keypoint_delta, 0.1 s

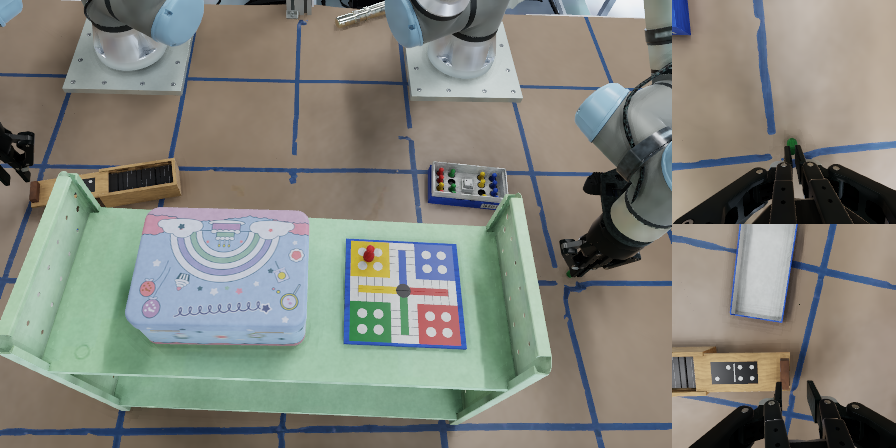R -514 718 484, 1 100 0, -97 0 -23, 30. L 458 775 356, 0 100 0, 100 0 -6, 8. Camera 807, 4 87 49, 100 -5 0

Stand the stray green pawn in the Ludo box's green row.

R500500500 L492480508490500501507500500
